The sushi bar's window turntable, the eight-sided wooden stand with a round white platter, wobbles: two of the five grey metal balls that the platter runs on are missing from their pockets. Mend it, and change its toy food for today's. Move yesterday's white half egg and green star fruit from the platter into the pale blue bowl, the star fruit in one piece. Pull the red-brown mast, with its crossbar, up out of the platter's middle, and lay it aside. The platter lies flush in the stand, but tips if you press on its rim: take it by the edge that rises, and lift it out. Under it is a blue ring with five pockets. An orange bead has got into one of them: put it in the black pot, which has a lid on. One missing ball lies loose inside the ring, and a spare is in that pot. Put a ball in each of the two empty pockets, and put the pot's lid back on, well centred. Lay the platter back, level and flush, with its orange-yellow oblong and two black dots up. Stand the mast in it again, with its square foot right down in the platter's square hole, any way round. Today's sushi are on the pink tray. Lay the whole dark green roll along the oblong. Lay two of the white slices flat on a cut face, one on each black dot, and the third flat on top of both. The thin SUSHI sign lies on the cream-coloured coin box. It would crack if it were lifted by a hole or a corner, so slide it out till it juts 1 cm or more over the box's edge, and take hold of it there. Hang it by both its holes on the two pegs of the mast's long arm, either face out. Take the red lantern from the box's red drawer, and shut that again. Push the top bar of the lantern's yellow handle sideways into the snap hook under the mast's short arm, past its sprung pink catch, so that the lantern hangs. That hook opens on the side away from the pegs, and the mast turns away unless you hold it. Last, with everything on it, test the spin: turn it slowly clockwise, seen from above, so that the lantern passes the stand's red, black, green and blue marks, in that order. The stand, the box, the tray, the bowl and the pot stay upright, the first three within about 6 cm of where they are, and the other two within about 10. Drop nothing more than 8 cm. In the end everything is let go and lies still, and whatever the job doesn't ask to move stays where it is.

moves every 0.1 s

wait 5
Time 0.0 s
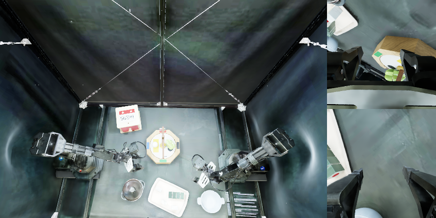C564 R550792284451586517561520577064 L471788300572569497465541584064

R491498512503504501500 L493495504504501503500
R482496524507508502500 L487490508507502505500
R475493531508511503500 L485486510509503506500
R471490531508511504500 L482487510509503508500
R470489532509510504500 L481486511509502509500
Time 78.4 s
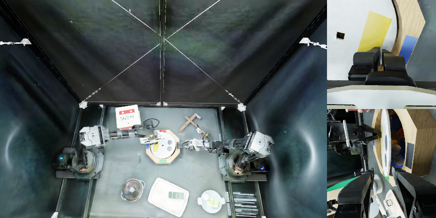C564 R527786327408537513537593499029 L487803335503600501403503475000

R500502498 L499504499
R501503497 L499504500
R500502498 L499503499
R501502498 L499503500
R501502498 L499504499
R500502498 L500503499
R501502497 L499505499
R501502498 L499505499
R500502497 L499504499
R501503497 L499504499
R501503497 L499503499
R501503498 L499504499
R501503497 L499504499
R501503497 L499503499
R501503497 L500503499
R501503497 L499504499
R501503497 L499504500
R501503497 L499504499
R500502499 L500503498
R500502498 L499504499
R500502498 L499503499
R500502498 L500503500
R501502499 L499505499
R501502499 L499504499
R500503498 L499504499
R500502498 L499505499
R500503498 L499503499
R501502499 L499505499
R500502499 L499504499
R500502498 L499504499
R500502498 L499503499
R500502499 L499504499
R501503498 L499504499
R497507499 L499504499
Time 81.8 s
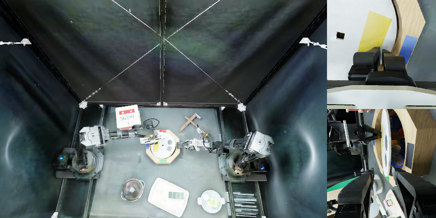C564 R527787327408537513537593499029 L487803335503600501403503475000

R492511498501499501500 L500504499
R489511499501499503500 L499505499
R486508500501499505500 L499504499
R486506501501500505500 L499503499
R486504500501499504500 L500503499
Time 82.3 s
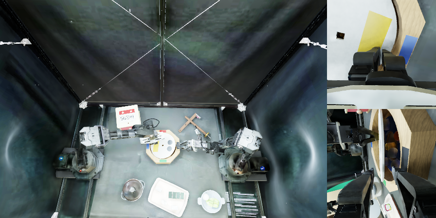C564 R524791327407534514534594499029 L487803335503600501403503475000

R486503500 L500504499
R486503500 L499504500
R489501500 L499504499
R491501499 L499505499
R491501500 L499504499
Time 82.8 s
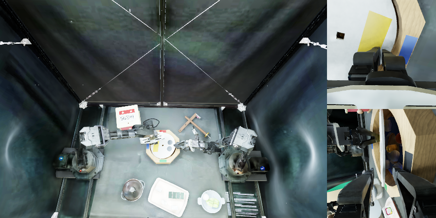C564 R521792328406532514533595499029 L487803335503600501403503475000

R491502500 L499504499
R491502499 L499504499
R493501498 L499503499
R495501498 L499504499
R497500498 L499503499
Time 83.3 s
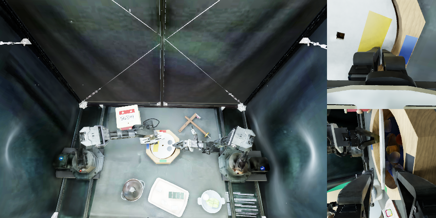C564 R519793328406532513533595499029 L487803335503600501403503475000

R497499498 L499503499
R497499499501499500472 L499504500
R497500498501499500472 L499503499
R498498499500500500485 L499504499
R499498498 L499505499
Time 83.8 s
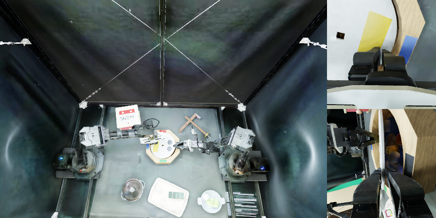C564 R519793328406533514533594499005 L487803335503600501403503475000

R499497500 L500504499
R499498499 L500504500
R499498499 L499504499
R499498500 L499504499
R499498499 L499503499
R499498499 L500504500
R499498499 L499504500
R499498500 L499503499
R499498499 L499504500
R498498499 L499504499
R499498499 L499503499
L500503499
R499499499 L499504499
R498498499 L499503499
R499498499 L499504499
R499498499 L500504499
R499498500 L499504499
R499498499 L499503499
R499498499 L499503500
R498498499 L499504500
R499498499 L499504500
R499498499 L500504500
R499498499 L499504499
R499499499 L500503499
R499498500 L500504499
R498497499500499502497 L500489500500501500500
R498496498 L503474500
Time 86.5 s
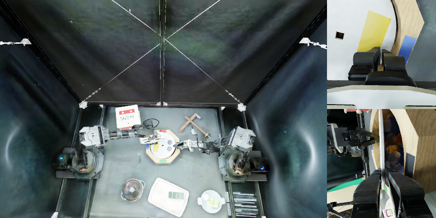C564 R519793328406532513533595499005 L487802334502600500403502475000

R497497498 L503474502
R498497498 L497468504
R498497499 L490464505
R498497499 L479462505500502499500
R498498499 L470468506500502501500
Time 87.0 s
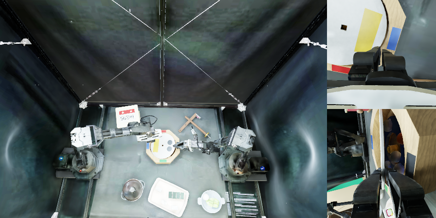C564 R519793327406532513532595499005 L482789335502600500403502477000

R498497499 L470474504
R498492498 L474481490502506501540
R498486498 L478486477503510502540
R497484498 L484490475503511502537
R497481498 L487495468503513502517
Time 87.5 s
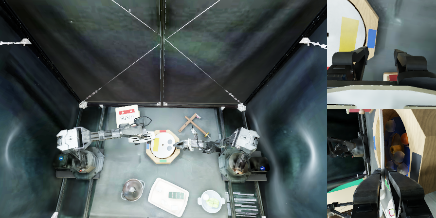C564 R519790328407533514533594498005 L472782328500600502401501486045

R497479498 L487497466503514501506
R497477498501498502497 L488498464503515501500
R497474501501499503497 L488499463503516501500
R499474502501501502497 L487499463504516501500
R499475505501502503497 L489499467503515500500
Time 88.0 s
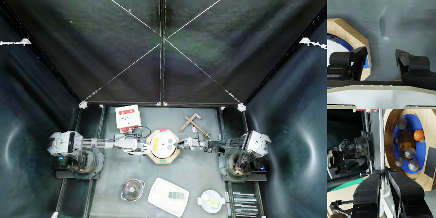C564 R519782327406533513533594498005 L466781312500600506400499507048

R508482514501508502497 L488500467503516500500
R518490523501514502497 L488499466504516500500
R520495523501514501497 L490500471504514500500
R522497524501515501497 L490500469503516500500
R524497526501517502497 L488501467503516500500
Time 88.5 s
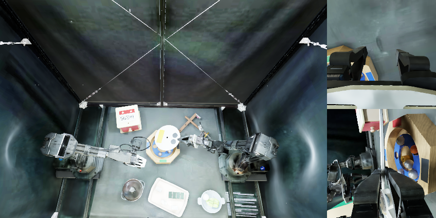C564 R527779336410532531531595493005 L461780298503599510404500529048

R520497521501514502497 L491501473503514500500
R521496523501515502497 L490500470503515499500
R524496527501517501497 L489500468503516499500
R519497522501514501497 L491500474503513499500
R521498523501515501497 L490501471503515499500
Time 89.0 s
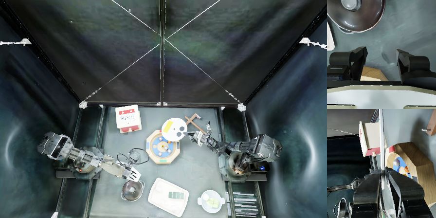C564 R536779346419531551528595486005 L456779285507599513413500549048

R525498525501517500497 L490501469503517499500
R521497521501514500497 L492502473503514499500
R520497521501514500497 L496502486502508500500
R521498521501515500497 L499502498
R521499520501514500497 L501502502
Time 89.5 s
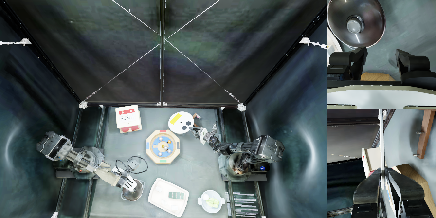C564 R546779355433531568524595480005 L454779277510599513420500560048

R517497518501512500497 L501502502
R513496516501510500497 L501502502
R511497514501509500497 L501502502
R507496512501507501497 L501503501
R505495510502506501497 L501502501
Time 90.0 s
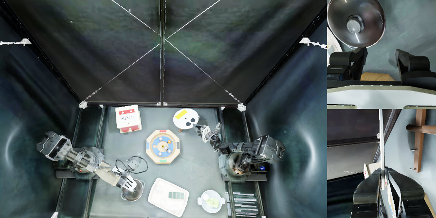C564 R552780360444532576522595476005 L454779277510599513420500560048

R503495510502505501497 L501502501
R501495508502503501497 L501502501
R500495508502503501497 L500502502
R499497505501502500497 L502501502
R498499502 L501501503501499500500
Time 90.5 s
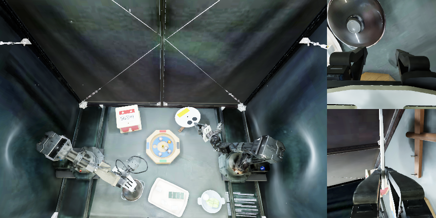C564 R554779362448532579520595475005 L454779277510599513420500560048

R497499500501499499497 L501500502
R496499501 L501501502
R496499501 L501501502
R496498500 L502500501
R496498500 L501500502
R496498501
R496498500
R496498501 L501500502
R496497501 L501501502
R496498501 L501501501
R496498501
R496498501
R496498501
R496497501
R496497501
R496498501
R496497501
R497498501
R496498501
R496498501
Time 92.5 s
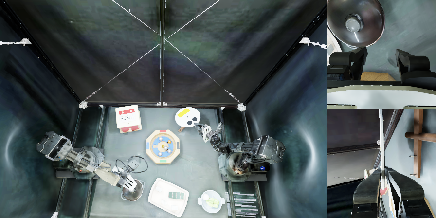C564 R554780362448533579521594474005 L454779278510598514420500560048

R496497501
R496498501
R496498501
R497498501
R496498501
R496498501
R496498501
R495498501
R496498501
R496498501
R496497501
R496497501
R496497501
R496498501
R496497501
R497498501
R497498502
R496498501
R496497501
R496498501
R496498501
R496498501
R496498501
R496498501
R496498501
R496498501
R496498501 L505504488
R496498501 L510507476500501500500
R497498501 L510510469
R497498501 L510509467
R496497501 L508511471
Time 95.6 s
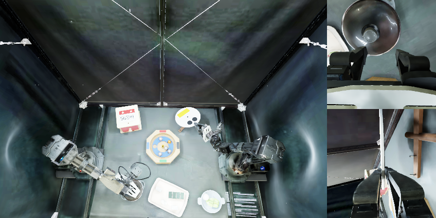C564 R554780362448533579521594474005 L458783268510599514420499559048

R496498501 L507512476
R496497501 L503508485
R496498501 L500510492
R496497501 L497512497
R496497501 L495513498501501501500
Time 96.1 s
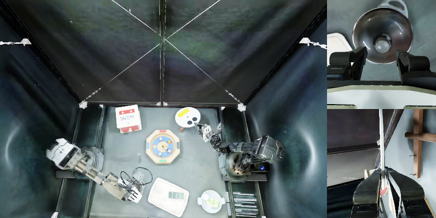C564 R554780362448533579521594474005 L460787264511598514420500559048

R496498500 L494514500
R496498501 L494512500
R496498501 L494512500
R496498501 L494512500
R496498501 L495510500
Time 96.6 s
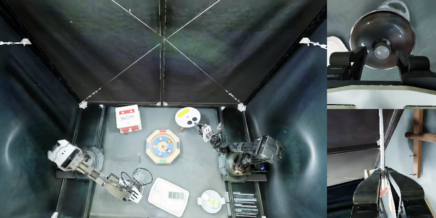C564 R554780362448533579521594474005 L460791263510598514420500560048

R496498500 L495506500
R496498500 L495504500
R496498501 L494503500
R495497501 L494503500
R496498501 L494503500500501501460
R496497501 L494502500500501501460
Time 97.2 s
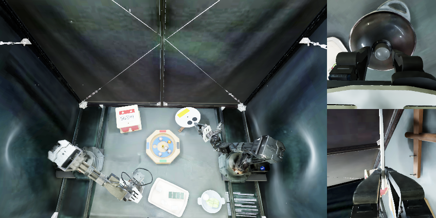C564 R554780362448533579521594474005 L460792263510598514420500560030

R496498501 L496500501500501500466
R496498500 L496498500500500500477
R496497501 L496498500500500500477
R496498501 L496498500500501500477
R496498501 L496499500
R496497501 L496498500
R496498501 L496499500
R496498501 L496498499
R496498501 L496498500
R496498501 L496499500
R496497501 L496498499
R496498501 L496498500
R496498501 L496499501
R496497501 L497498500
R496498501 L496498500
R496498501 L496498500
R496498501 L496498499
R496498501 L496498500
R496498501 L496498500
R496498501 L496498500
R496498501 L496498499
R496498501 L497498500
R497498501 L496499500
R496498501 L497499500
R496497501 L497499500
R496498501 L496499500
R496498501 L496499500
R496497501 L497487498499502500490
R496498501 L497475497
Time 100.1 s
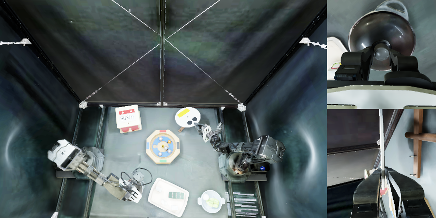C564 R554780362448533579521594474005 L459790264510599514420499560025

R496498501 L484477493499507500490
R496498500 L470485489499511500490
R496498501 L473494491500509500490
R496497501 L471499490500511501490
R496498501 L466502490500512501490
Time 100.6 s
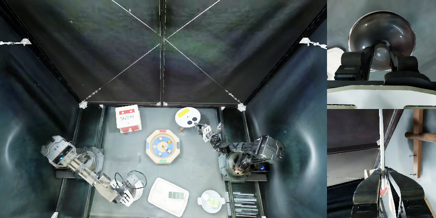C564 R554780362448533579521594474005 L450785260511599512428500569025

R496497501 L462502488500514500490
R496497501 L460502485500515500490
R496498501 L459503486501514500490
R497497501 L460503488501513500490
R496498501 L460505488501514500490
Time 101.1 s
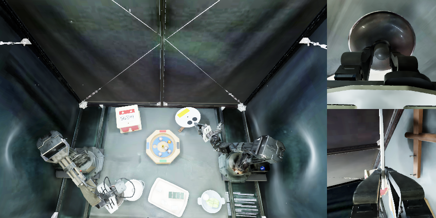C564 R554780362448533579521594474005 L433785254514599509443500582024

R496498501 L460507488501514500490
R496498501 L465507490501512500490
R496498501 L472518494501510501490
R496498501 L477530496502508501490
R495497501 L483529499502506501490
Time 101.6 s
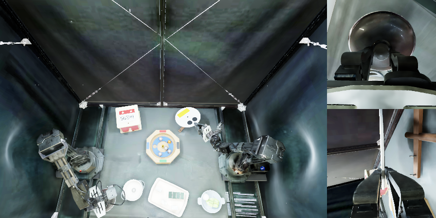C564 R554780362448533579521594474005 L421791250515599507457500590024

R495497501 L488529501502504501490
R496498501 L494529503
R496498501 L496528504
R497498501 L497525505
R496498501 L497521505
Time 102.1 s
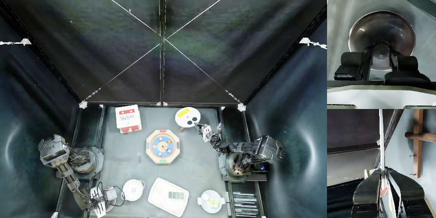C564 R554780362448533579521594475005 L420801249515599507459500591024

R495497501 L497515504
R496498501 L497513504
R496498501 L497512504
R497498501 L497512504
R496497501 L496511506
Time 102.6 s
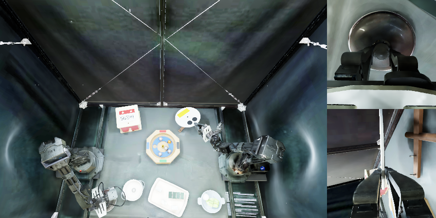C564 R554780362448533579521594475005 L420805249515599507459500591024

R496498501 L496508505
R496498501 L497505504
R496498501 L497505504
R496498501 L497504504
R496498501 L497504504502501501521
R496498501 L497503504502500501521
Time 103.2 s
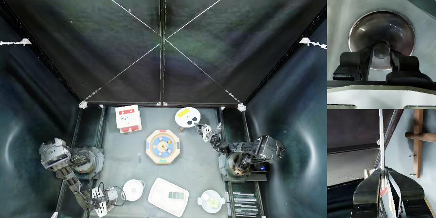C564 R554780362448533579521594475005 L420806249515599507459500591034

R496497501 L499502501501500500517
R496498501 L500501500
R496497501
R496497501
R496498501
